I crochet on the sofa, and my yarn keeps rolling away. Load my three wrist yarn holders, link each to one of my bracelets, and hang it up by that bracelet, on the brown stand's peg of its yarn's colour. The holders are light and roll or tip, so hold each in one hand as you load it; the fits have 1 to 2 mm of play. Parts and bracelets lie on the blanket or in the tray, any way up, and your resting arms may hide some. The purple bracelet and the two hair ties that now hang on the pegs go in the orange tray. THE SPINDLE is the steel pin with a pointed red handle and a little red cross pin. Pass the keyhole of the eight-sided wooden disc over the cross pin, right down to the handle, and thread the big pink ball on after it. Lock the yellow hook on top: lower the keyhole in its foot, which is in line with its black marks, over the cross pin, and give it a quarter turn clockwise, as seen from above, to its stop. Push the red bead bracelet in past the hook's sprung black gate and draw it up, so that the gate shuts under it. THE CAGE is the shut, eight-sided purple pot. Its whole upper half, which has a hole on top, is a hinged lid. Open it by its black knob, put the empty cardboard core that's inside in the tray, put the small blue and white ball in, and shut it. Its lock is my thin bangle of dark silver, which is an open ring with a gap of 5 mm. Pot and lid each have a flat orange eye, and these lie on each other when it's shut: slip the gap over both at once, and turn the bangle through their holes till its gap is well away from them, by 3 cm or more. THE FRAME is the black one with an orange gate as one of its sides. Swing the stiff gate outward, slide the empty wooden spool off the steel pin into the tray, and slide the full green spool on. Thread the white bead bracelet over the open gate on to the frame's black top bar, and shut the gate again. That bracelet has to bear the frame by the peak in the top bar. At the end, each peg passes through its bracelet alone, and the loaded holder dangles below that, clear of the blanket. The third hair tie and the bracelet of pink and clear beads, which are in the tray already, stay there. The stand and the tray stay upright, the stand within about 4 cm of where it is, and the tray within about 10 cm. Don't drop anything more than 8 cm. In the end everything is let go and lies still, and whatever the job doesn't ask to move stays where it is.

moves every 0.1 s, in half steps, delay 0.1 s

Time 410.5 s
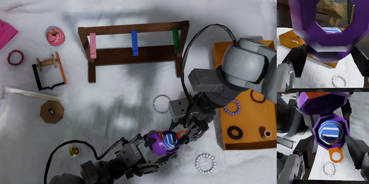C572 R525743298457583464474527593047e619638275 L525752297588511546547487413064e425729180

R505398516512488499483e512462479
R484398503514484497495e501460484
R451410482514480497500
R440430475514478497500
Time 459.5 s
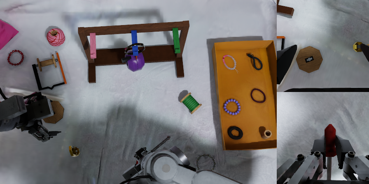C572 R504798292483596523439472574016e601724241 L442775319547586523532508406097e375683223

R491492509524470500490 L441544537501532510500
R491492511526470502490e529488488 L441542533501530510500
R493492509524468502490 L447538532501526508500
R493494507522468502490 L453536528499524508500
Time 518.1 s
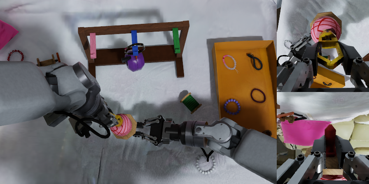C572 R491784313406532513487502401016e615703257 L486756313529596503449513585031e419613280

L500496500496492500490
hold
L500498500500498500514
L500498500500500500514
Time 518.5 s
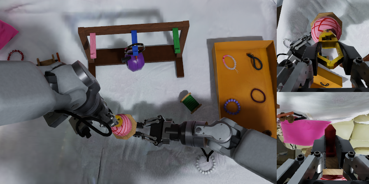C572 R490784313406532513487502401016e615703257 L486756313529596502446514583032e419613280

L500498500500500500512
hold
hold
hold
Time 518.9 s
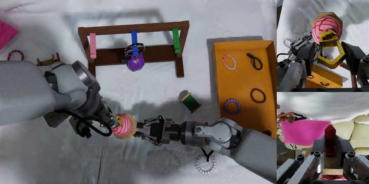C572 R490784313406532513487502401016e615703257 L486756313529596502446515583043e418612279

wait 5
L492468499
L482436498
L474406500
L466396495
L450438516506490501538
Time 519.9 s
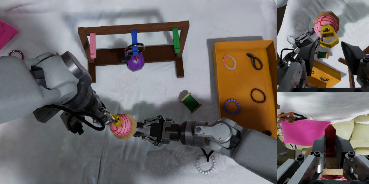C572 R490784313406532513487502401016e615703257 L482742313529596502446515583043e414606271

L437488535510480499538e483480466
L422536542510472499527e483506491
Re501508490 L417552555512468501509
R505496508500506502490e506510482 L413564557510464499500
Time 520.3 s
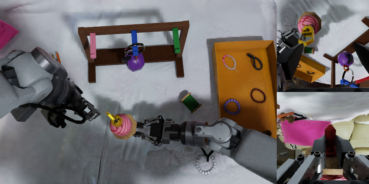C572 R490784313406532513487502401016e615703257 L469740320528595513434509575080e409603264

R509490517500512504490 L413562559512464499500
R512486521502518504490 L411562559514464499500
R512482523501520506490 L413562559512466499500
R518478528501524508490 L413564559512466501500
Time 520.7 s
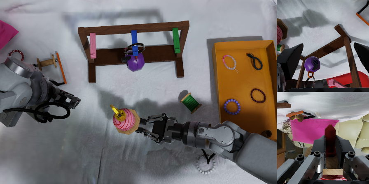C572 R493783317408530523477503403016e617704253 L452752332524593529418504556080e401612265

R521472538501530510490 L410562563514466501500e465566509
R525470542501532512490 L411562561514466499500e465570507
R523470540503532512490e509518461 L410562563514464499500
R523472540503532510490e505522460 L412560563514464499500
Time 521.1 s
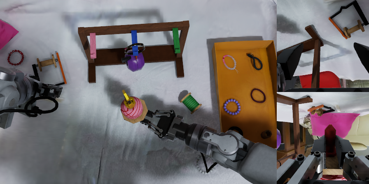C572 R498778326413524543456502410016e620706248 L435765344516589542406500535080e395625267

R523470540501532510490 L411560561512466499500
R523470540501532510490 L407562560512466501500
R523472538503532510490 L406560564514464501500
R517476532503526510490 L411558561514466501500e497576516
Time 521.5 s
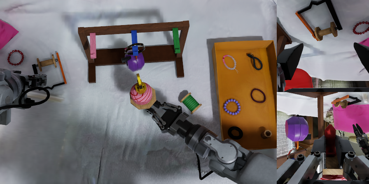C572 R505773335425518564435500424016e621709242 L418777356505585553401499510080e394638271

R512476527501522510490 L413556559514468501500e501576514
R510480523501518508490e490520481 L421548554512470501500
R507484517501514506490e490520481 L428544548510474503500
R501492508500508502490 L446532542510482501500
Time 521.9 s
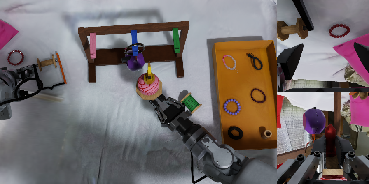C572 R508770341435513575424497435016e620712239 L403788366492580559401500488080e394651275

R496494502 L455526530508486501500
R494494499 L475514516504492500500
R496496500 L493502509
R496496500 L499498506
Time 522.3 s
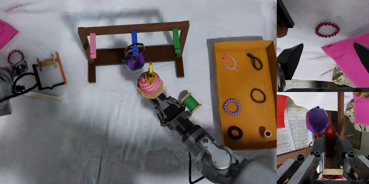C572 R509770342437513576423496437016e619713238 L396792370487578561402500479080e396658277

R496496500
hold
hold
hold
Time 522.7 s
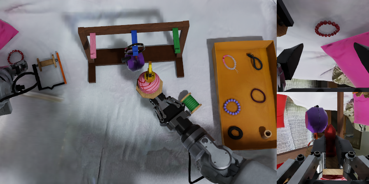C572 R508769342437513576423496436016e619713238 L396792371487578562402500479080e396658277

hold
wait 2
L495516514486500497500
L491532529470498493500
L482530547470498493500
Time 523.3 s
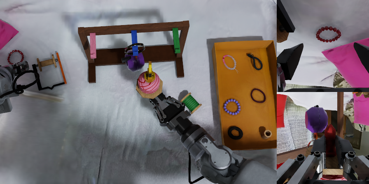C572 R508769342436513576423496436016e619713238 L397796371490583555402501480080e399660279

L476526548478498496500
L471520530488496501500
L480518522
L489520515
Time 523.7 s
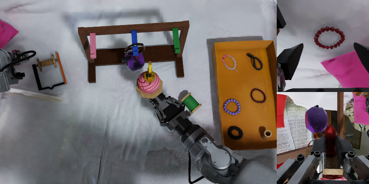C572 R508769342436513576423496436016e619713238 L394801378491590543402501478080e408668285

L495524510
L493518509498500500500
L493512509
L492506505
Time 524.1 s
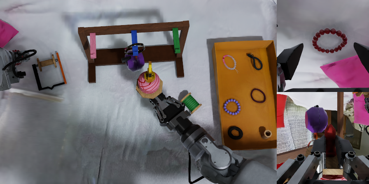C572 R508769342436513576423496436016e619713238 L394806380492591542402501478080e411673287

L496506506
L498510504
L500512504
L496512506
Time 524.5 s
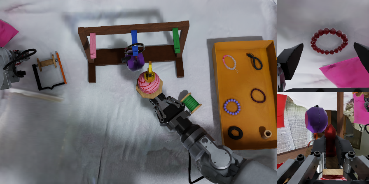C572 R508769342436513576423496436016e619713238 L393807381492590542402501478080e413676287

L498506504500500500460
L496502502500500500460
L496498500500500500460
L496500500500500500460
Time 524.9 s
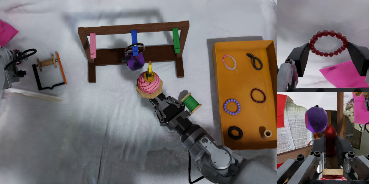C572 R508769342436513576423496436016e619713238 L393809382492590542402501478059e414679287

L498500498500500500460
L498500498500500502460
hold
hold
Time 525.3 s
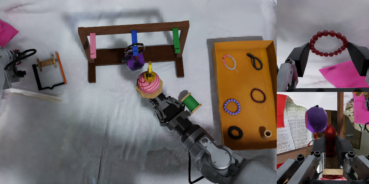C572 R508769342436513576423496436016e619713238 L393809382491590542402501478059e414678287

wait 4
R508500499500504500490 L498484500500498498490
R518500500502510500490 L498470500
R526504498500516498490 L500454502
R530506497500518498490 L506450499498498498490
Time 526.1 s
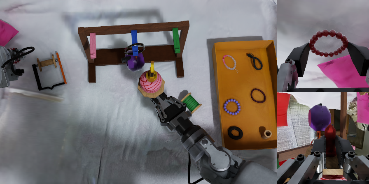C572 R510769342440512579420497440016e619714237 L392804382491590542403501477059e412674286

R537500495500522498490 L510434497497486488490
R547502496500528498490 L514420495496478478490
R541502493500526498490e493520463 L520412496498474474490
R535504493500524498490e491520467 L529416492496472474490
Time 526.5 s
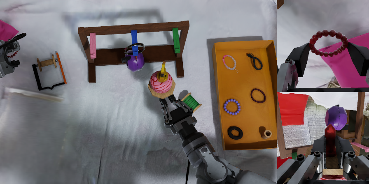C572 R518769342455513588411499455016e619715233 L393790382495592540406510466059e405662284

R528502496500518500490 L541422485496472472490
R520502496500514500490 L545420488496474472490e453462458
R512500497500508500490 L550426482496474474490e456470456
R502502496 L557426485498472472490
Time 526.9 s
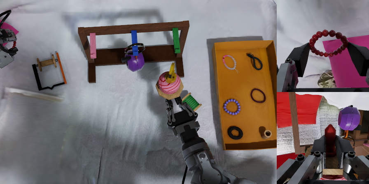C572 R524769342466513593406500466016e618718229 L399774379504593537419525447059e396653277

L566432481498474472490
R502504498 L566436480496474474490
R502504498 L570440476496474474490
R502504498 L574442476498474474490
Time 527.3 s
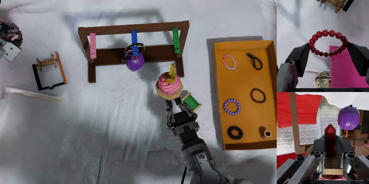C572 R523769341466513593406500466016e618718228 L410760375514592537438537431059e389647269

R502504498 L577448472496474474490
R502504498 L581452471496474474490e471508459
R502504498 L581452471498474474490e471514459
R502502500 L583458467496474472490
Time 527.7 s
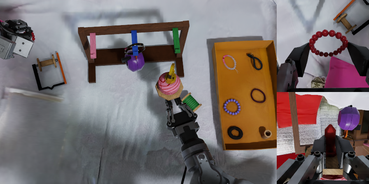C572 R523769341466513593406500466016e618718228 L423749370522589540462545419059e384646261

L585464465496476472490
L585460469498474474490
L585466467496474474490
L589466467496476474490
